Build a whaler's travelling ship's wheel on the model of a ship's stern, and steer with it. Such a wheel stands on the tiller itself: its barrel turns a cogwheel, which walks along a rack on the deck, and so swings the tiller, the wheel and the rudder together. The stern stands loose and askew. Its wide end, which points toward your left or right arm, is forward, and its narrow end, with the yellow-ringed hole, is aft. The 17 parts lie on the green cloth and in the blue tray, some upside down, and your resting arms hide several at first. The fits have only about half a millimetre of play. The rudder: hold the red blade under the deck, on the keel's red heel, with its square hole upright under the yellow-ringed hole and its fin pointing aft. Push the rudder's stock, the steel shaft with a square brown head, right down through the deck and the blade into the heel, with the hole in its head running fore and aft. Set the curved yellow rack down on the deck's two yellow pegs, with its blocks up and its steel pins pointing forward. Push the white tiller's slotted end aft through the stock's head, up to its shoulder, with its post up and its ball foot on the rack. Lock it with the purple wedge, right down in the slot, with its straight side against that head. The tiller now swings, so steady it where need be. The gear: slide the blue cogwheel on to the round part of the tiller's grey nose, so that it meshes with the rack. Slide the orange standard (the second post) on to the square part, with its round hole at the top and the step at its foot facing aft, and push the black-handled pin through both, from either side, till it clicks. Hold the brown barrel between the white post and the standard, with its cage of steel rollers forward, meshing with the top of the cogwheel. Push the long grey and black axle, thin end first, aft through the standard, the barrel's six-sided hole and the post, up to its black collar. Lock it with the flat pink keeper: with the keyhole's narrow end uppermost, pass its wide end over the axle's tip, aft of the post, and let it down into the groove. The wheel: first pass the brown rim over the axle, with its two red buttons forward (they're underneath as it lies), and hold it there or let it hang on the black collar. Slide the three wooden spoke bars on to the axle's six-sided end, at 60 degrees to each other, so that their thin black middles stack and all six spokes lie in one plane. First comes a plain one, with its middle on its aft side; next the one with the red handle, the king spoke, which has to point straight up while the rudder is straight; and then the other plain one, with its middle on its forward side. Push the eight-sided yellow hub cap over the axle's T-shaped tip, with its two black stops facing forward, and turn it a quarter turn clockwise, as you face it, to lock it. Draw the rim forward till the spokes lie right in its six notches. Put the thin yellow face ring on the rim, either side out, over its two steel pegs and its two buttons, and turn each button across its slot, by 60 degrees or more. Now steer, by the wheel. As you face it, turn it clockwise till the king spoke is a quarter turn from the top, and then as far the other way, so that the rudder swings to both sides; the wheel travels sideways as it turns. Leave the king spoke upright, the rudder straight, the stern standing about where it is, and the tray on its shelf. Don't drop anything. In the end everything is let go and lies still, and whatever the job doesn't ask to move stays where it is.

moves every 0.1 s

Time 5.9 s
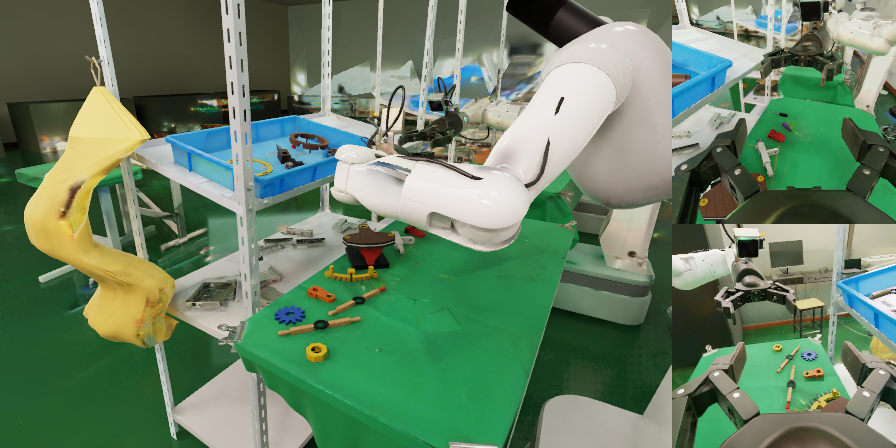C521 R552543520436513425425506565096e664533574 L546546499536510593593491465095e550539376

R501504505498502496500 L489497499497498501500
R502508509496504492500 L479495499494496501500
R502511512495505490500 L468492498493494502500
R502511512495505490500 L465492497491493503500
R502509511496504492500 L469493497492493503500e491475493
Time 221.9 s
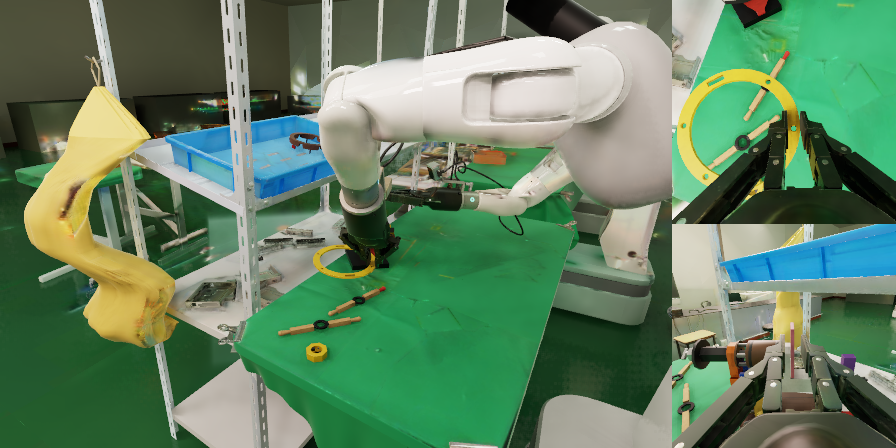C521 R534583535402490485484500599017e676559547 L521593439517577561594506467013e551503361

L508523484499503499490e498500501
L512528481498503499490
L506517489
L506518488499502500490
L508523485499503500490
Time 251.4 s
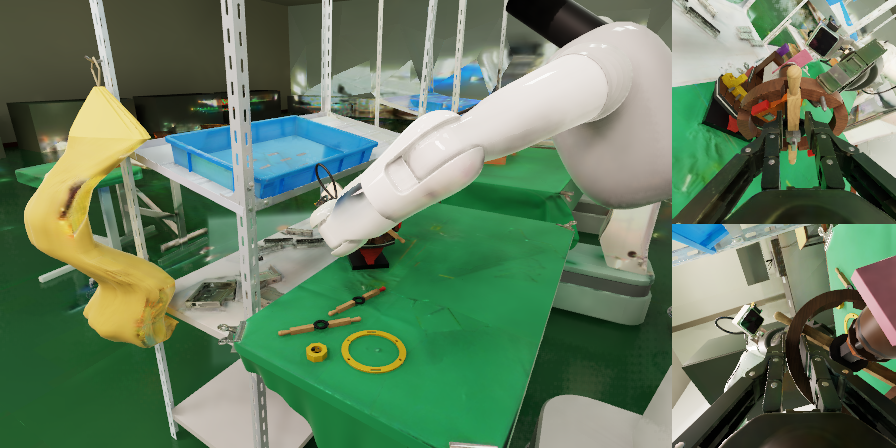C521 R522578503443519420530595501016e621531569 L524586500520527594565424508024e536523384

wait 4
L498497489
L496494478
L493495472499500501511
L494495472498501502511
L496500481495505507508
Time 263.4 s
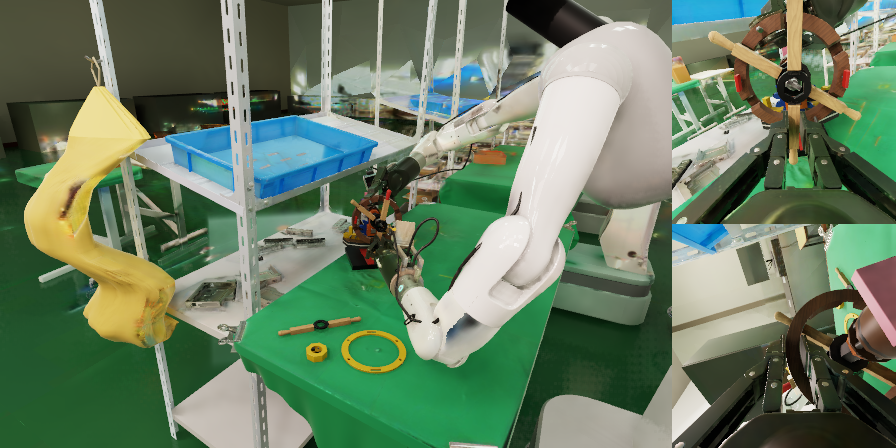C521 R522578503443519420530595501016e621531569 L528600494486498599598517514012e567558381

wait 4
R501500501 L500500502
R501500501501499501490 L500501504499500500490
R502500501 L500501505
R501500500501500502490 L499501503
R502500500 L499500502
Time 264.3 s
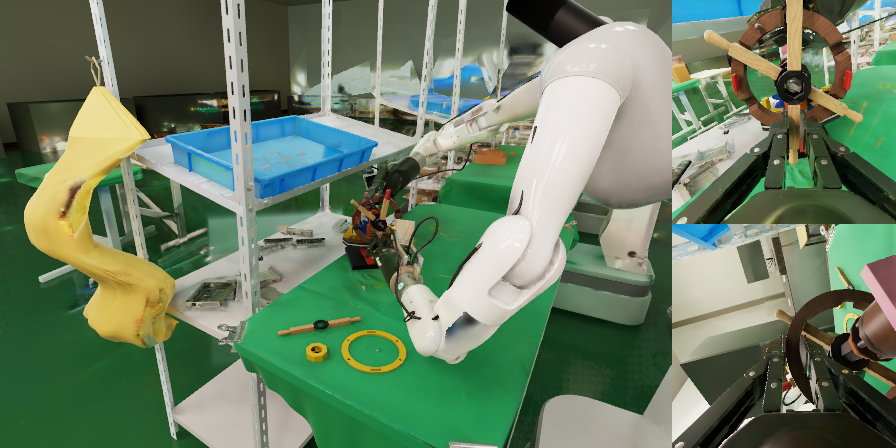C521 R522578503443519420529596502016e621531569 L529600496486499599598517514012e567558380

R502501503501500501490 L499499502
R501500503 L498499501
L498499500
L498500500
L498500501
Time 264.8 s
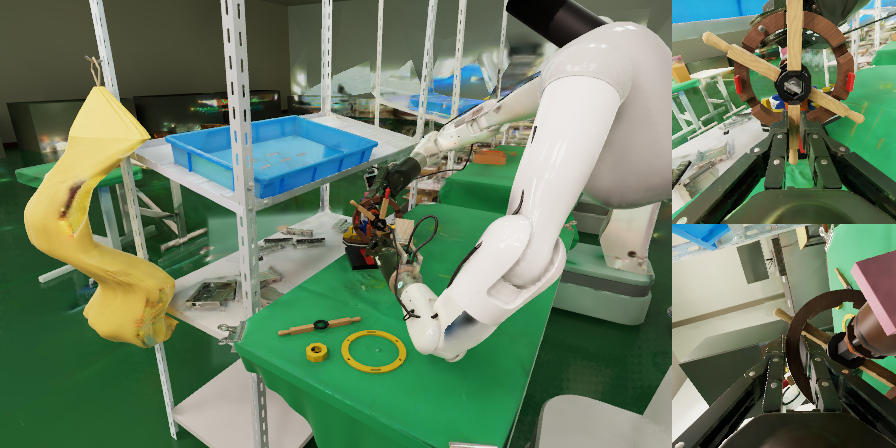C521 R523578504443519420528596503016e622531569 L528600496486499599597518514012e567558380

L499500502
L500500503
L500500503
hold
hold
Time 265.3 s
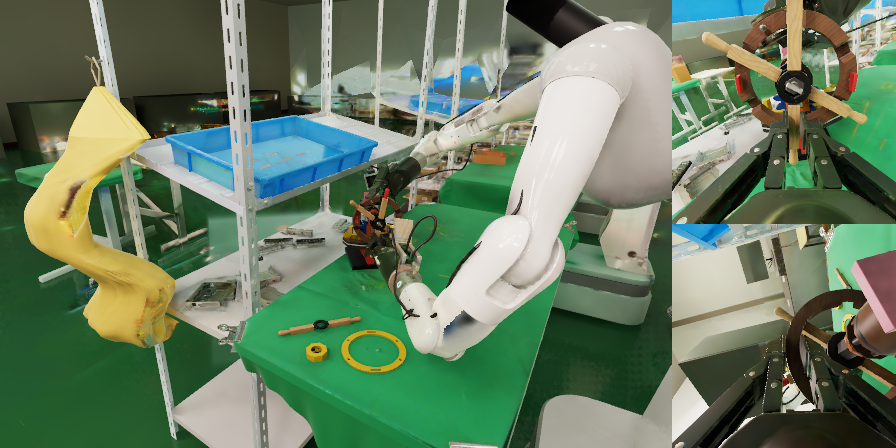C521 R523578504443519420528596503016e622531569 L528600497486499599597518514012e566558381

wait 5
L501500501500501500490
L501500502
L500500503500502500490
L500501503
L499500504
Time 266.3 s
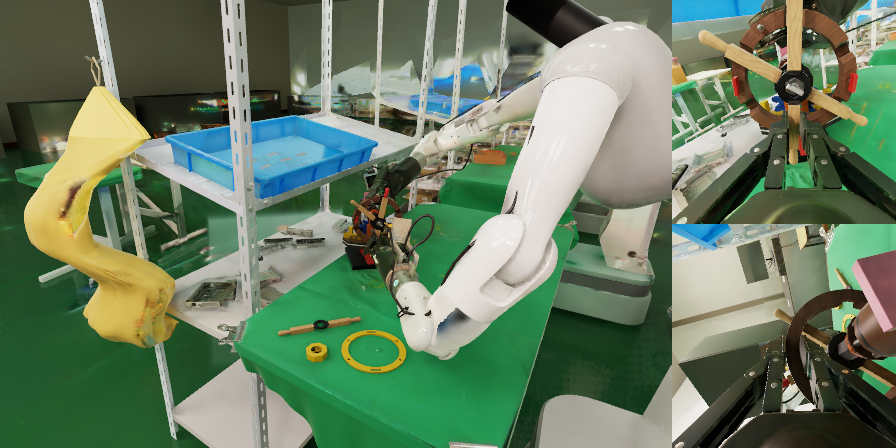C521 R523578504443519420528596503016e622531569 L528600498488499599598518512012e565559382

L500500504
L500500503
hold
hold
hold
L500500502
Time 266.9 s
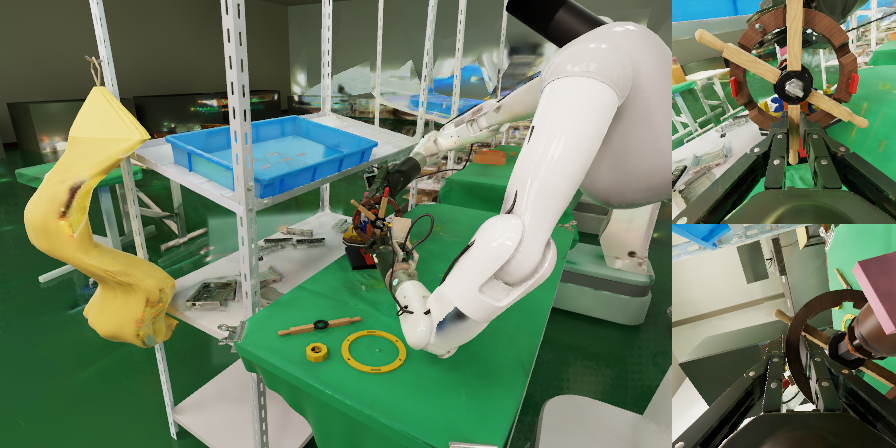C521 R523578504443519420528596503016e622531569 L528600499488499599598518512012e565559383

L499500504500500501490
L499500506
L499500506500500502490
L499500503
hold
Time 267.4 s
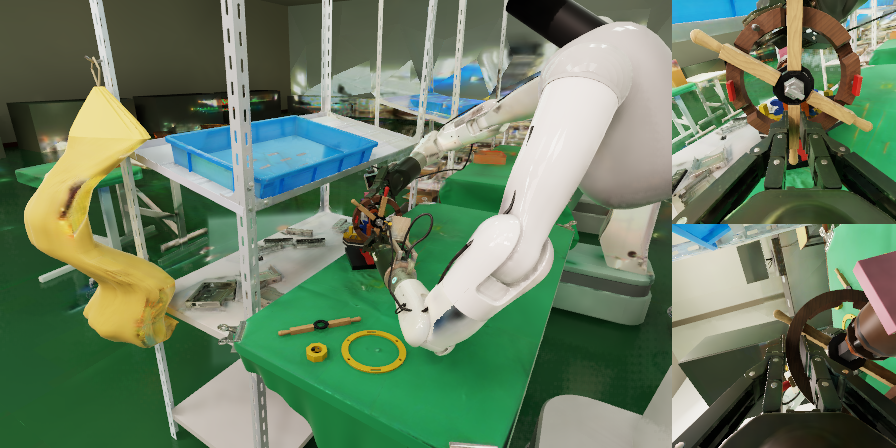C521 R523578504443519420528596503016e622531569 L528600501488499599597519512012e565559384

hold
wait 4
L500500500500500500514
L500500500500500500513
L500500500500500500512
hold
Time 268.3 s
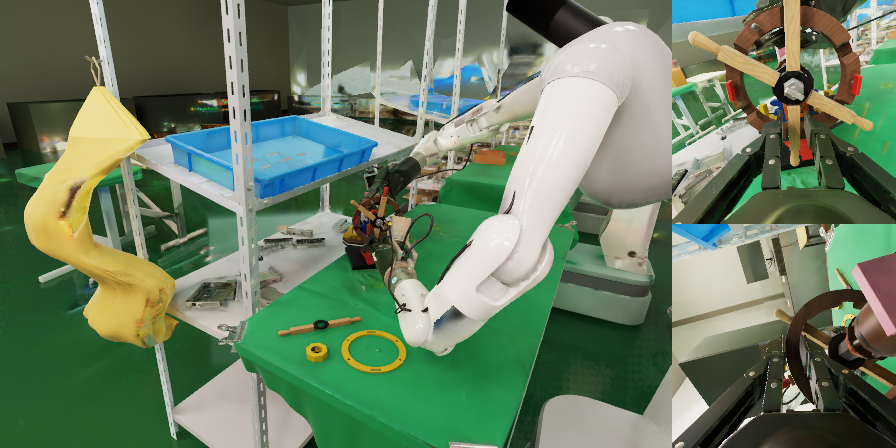C521 R523578504443519420528596503016e622531569 L528600501488499599597520512023e565559384

hold
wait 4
L502500488
L503500476
L502502469498500500511
L500502469497501501511
